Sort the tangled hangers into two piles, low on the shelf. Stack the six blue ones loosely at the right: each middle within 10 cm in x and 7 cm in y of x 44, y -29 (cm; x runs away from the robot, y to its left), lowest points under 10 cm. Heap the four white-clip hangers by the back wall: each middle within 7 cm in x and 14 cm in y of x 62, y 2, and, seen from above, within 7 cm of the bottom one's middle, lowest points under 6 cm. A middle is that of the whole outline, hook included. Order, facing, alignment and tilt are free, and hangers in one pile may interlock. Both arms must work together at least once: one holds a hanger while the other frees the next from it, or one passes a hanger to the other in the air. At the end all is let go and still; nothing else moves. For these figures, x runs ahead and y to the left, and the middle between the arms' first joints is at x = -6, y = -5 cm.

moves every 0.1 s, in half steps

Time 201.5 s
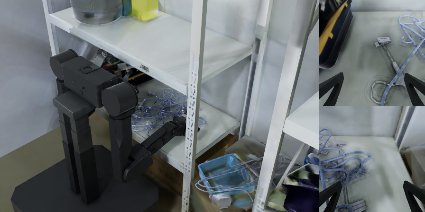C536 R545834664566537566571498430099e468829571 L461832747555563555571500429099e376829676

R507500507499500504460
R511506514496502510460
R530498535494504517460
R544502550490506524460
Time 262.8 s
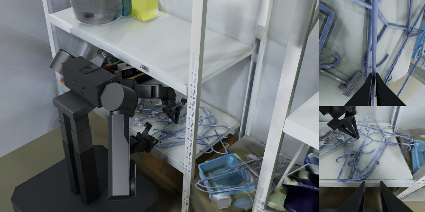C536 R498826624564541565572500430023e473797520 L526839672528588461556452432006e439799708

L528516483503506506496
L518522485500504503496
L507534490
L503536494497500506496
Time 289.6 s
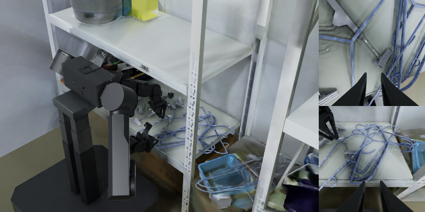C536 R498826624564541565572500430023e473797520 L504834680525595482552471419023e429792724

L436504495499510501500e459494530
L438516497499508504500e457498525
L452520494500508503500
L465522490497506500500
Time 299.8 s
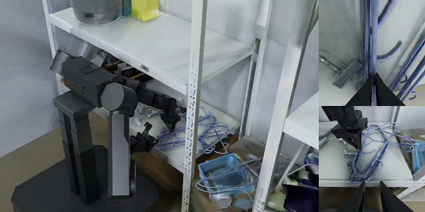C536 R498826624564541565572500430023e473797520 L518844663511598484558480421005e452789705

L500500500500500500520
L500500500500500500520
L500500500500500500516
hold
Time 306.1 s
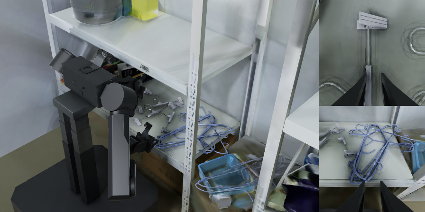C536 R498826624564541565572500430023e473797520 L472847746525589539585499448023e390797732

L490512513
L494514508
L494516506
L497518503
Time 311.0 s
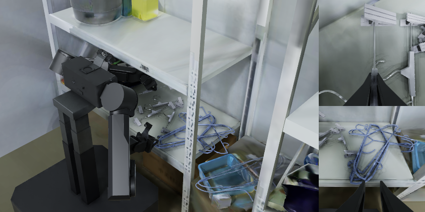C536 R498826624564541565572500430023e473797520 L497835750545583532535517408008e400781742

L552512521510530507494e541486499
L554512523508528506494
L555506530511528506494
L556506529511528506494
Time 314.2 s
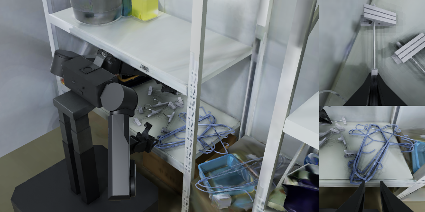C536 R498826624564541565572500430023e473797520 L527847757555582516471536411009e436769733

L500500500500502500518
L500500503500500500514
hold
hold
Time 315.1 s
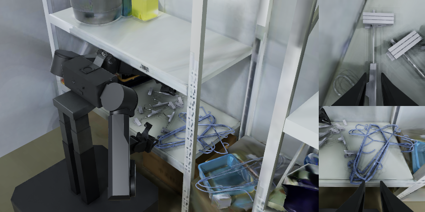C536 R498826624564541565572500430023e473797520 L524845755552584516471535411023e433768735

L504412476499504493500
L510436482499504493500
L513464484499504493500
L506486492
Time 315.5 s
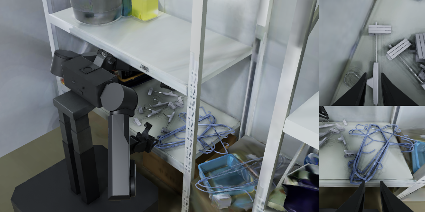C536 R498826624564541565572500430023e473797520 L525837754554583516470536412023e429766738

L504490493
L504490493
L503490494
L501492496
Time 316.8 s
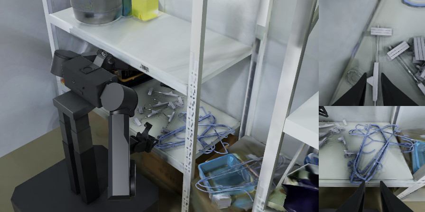C536 R498826624564541565572500430023e473797520 L524833753554583517477534409023e426766740

L458508457484476504500
L449516440482476504500
L454510436480476503500
L456504433480476500500
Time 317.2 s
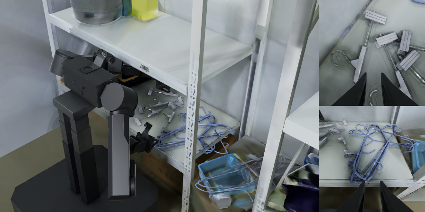C536 R498826624564541565572500430023e473797520 L514834746547586519498522403023e416773741

L455500438482474501500
L451506436480474503500
L454504436482474501500e462552484
L454506439482474501500e466554480
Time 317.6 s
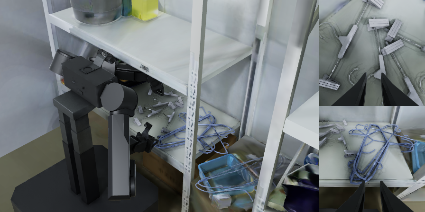C536 R498826624564541565572500430023e473797520 L504834736540590518521510403023e409781739

L461508443483476500500
L473506465490488501500
L486514480494494500500
L487526490496492501500
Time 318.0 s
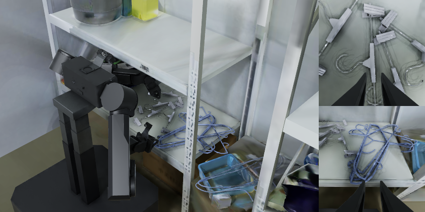C536 R498826624564541565572500430023e473797520 L500836730538591515531503405023e406786737

L483536486497494503500
L487532484497496503500
L494520486
L499518490
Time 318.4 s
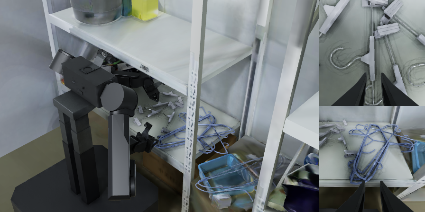C536 R498826624564541565572500430023e473797520 L498840729537592515534502406023e405789736

L499520493
L496526493499498501500
L496530496
L496528496
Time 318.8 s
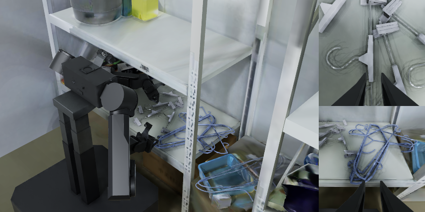C536 R498826624564541565572500430023e473797520 L497841728538591515534501406023e404790735

L497522500
L497518500
L499516499
L499516499
L499516499
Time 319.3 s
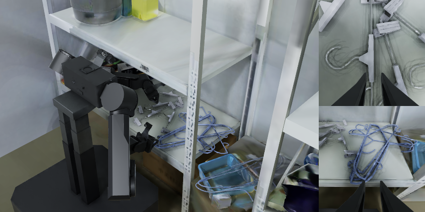C536 R498826624564541565572500430023e473797520 L497842729537592515534501406023e404790735

L499516499
L499512499
L500506500
L500502500
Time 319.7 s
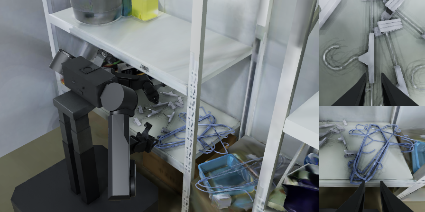C536 R498826624564541565572500430023e473797520 L497844729536592515535501406023e405791735

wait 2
L500514500
L499524501
L496530501
L494520503
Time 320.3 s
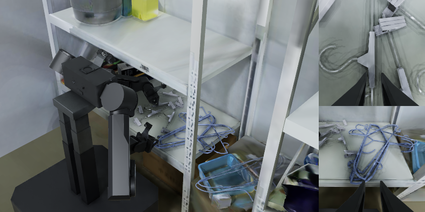C536 R498826624564541565572500430023e473797520 L497847729537592515535501406023e405792734

L497514503
L499514501
L497518500
L496520499
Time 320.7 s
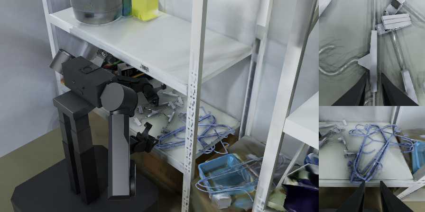C536 R498826624564541565572500430023e473797520 L497850730537592516535502406023e404793733

L496518499
L496514499
L497510497
L500506497
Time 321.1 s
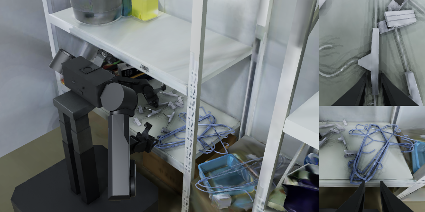C536 R498826624564541565572500430023e473797520 L497851730537592516536502407023e404793733

L499504496
L499502496
L497502497
L497502497
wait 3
L499500499500500500477
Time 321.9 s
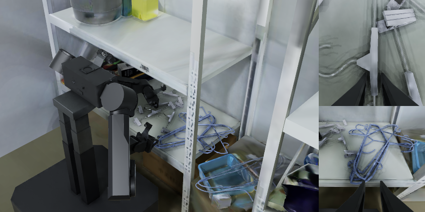C536 R498826624564541565572500430023e473797520 L497852730537592515535502406017e405793733

L500500500500500500477
L500500500500500500490
L499500501500500500494
L499500501500500500494
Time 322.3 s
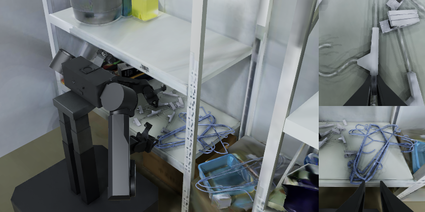C536 R498826624564541565572500430023e473797520 L497852729537592515535502406008e405793733

L500500500500500500494
L500484500
L499468499
L501438499
L506416503
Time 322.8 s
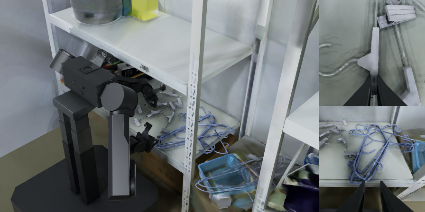C536 R498826624564541565572500430023e473797520 L495848728533593514535501406007e404792734

L514410509503502494494
L517422506501502493494
L513452504501502493494
L508472506503502494494
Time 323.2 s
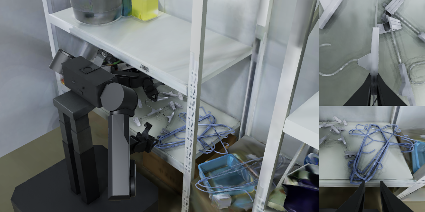C536 R498826624564541565572500430023e473797520 L496840728534593513534501406007e405789736

L506478509
L507478507
L507478507
L507478507
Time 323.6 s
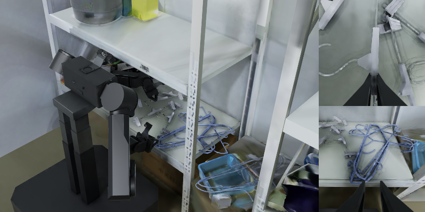C536 R498826624564541565572500430023e473797520 L496839728534593514534501406007e405789736

L507482507
L504488504
L501494504
hold
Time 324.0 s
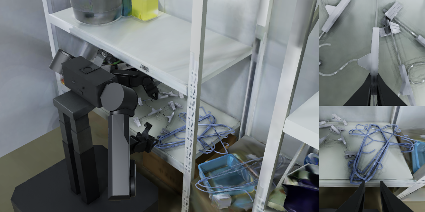C536 R498826624564541565572500430023e473797520 L497837729536592514534501406007e405788737

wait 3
L503500508501504499494
L507500516503508500494
L513502541508514500494
L518506561511522500494
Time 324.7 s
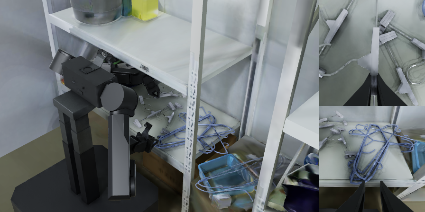C536 R498826624564541565572500430023e473797520 L500834731541590513522504402007e405785738

L512514583514522503494
L510520592516524504494
L501520564510510507494
L501518564511510506494
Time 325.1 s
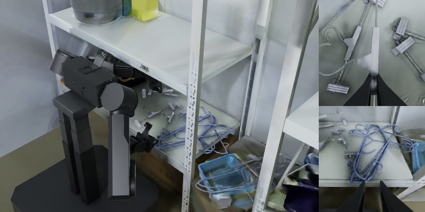C536 R498826624564541565572500430023e473797520 L504834743544589513504512401007e406778742

L511518559513528501494
L505516582517526503494
L501514586518524504494
L494518571517526506494
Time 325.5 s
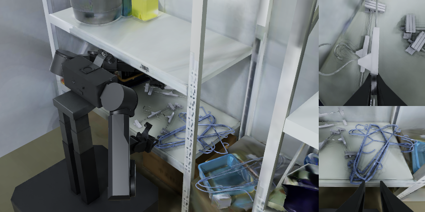C536 R498826624564541565572500430023e473797520 L507834753549586511480523405007e409770744

L491520565516526504494
L493518561517526503494
L493516564517526503494
L494528551513520504494
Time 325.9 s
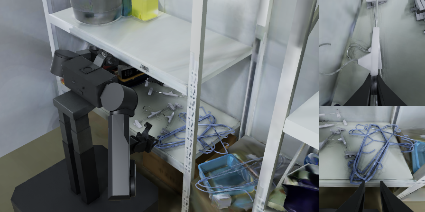C536 R498826624564541565572500430023e473797520 L507835764553584509460534415007e412764745

L497540540510514504494e535500490
L497536517504508504494
L494538508
L494540503
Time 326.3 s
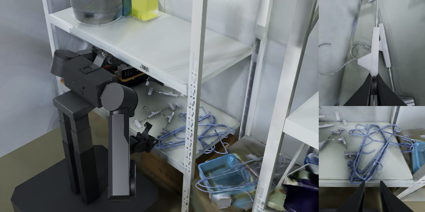C536 R498826624564541565572500430023e473797520 L507838768554584509455538419007e416763744

L494544503500500506494
L492548497
L489546497
L487542499
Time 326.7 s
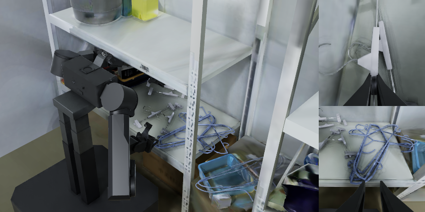C536 R498826624564541565572500430023e473797520 L508841768553584509454538420007e419764743

L489540497
L490540496
L492540494
L490536496
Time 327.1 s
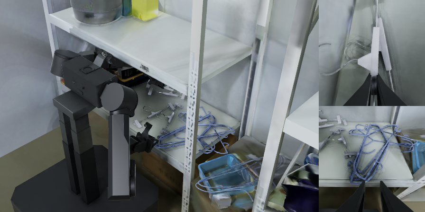C536 R498826624564541565572500430023e473797520 L508844768553584509454537419007e420765742

L490530496
L490526496
L490526496
L490526496
L490526496
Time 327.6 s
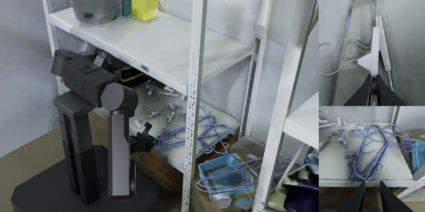C536 R498826624564541565572500430023e473797520 L507846768552585509454537419007e420766742

L493520496
L496508499
hold
hold
L500500500500500500518
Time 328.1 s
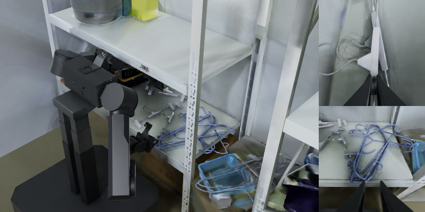C536 R498826624564541565572500430023e473797520 L507847768551585509454536419008e421767742

L500500500500500500518
L500500500500500500515
hold
hold
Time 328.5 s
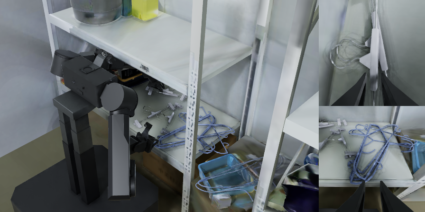C536 R498826624564541565572500430023e473797520 L507847768551585509454536419024e420767742

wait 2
L496474493
L492448486
L499422473499504493500
L497418477499504493500
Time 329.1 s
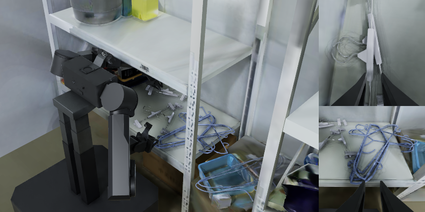C536 R498826624564541565572500430023e473797520 L503842765548587509454535418024e415766744

L507438484499504493500
L516458490501504493500
L510478496
L510482493
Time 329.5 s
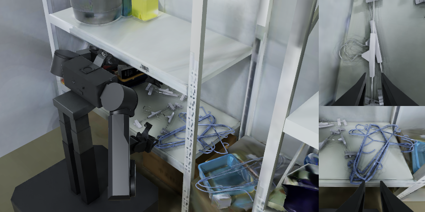C536 R498826624564541565572500430023e473797520 L503838764550586509453536419024e412764746

L507484496
L507484496
L508484497
L504488501
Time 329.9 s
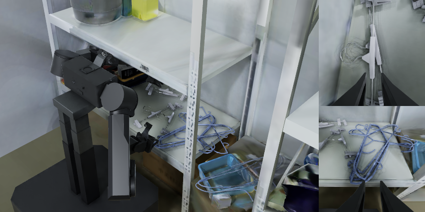C536 R498826624564541565572500430023e473797520 L504836763551586509453536419024e412764746

L500492503
hold
hold
hold
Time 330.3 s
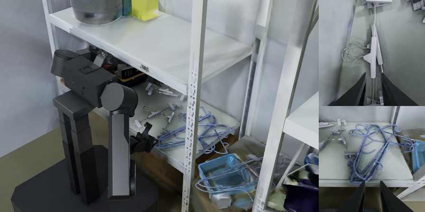C536 R498826624564541565572500430023e473797520 L504836764551585509453536419024e411763746

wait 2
L503500494497496500500
L504500490494492500500
L506504475490482501500
L509506460486474503500
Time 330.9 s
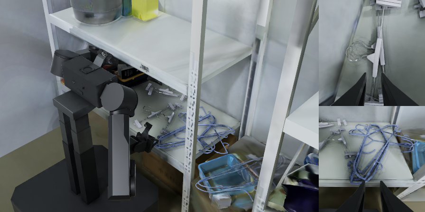C536 R498826624564541565572500430023e473797520 L506833763550586512464533413024e411764746

L512514443482476501500
L510520439480474503500
L514514441480472503500
L522510431479474501500
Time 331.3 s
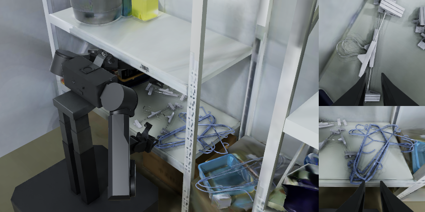C536 R498826624564541565572500430023e473797520 L506834757545589512486521403024e410771744

L523510429480474500500
L519512434482474501500
L516512434480474503500
L519510434479474501500
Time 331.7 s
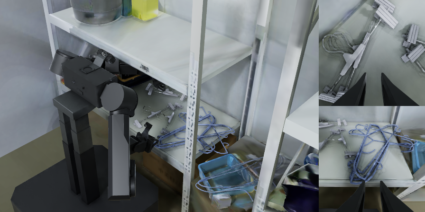C536 R498826624564541565572500430023e473797520 L509834748540591512510508401024e412777740

L520508435480474500500e520548469
L519510436480472503500e523550466
L517512435479472501500
L519508436482472501500
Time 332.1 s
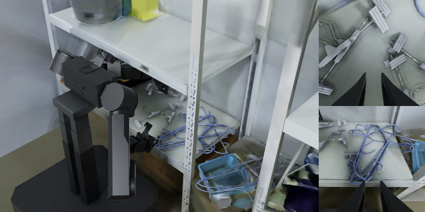C536 R498826624564541565572500430023e473797520 L511834739536593509534496406024e416785735

L516506439482472501500
L517508438482472501500
L517510438480472503500
L519510439482472501500
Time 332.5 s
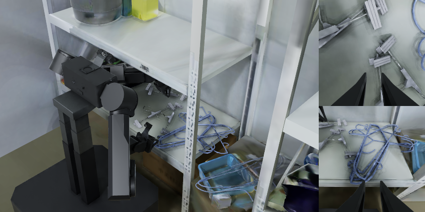C536 R498826624564541565572500430023e473797520 L514834731533594506556485418024e422789730

L517508441482472501500
L514510441480472503500e533514470
L514508443480470503500e534510472
L514506446483472503500
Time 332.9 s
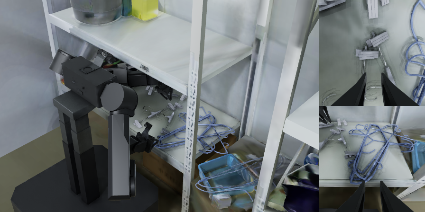C536 R498826624564541565572500430023e473797520 L516834722531595501574477437024e428792725

L519506442483472503500
L517508441480470503500
L514514443482470504500
L510520451483470506500e530514462
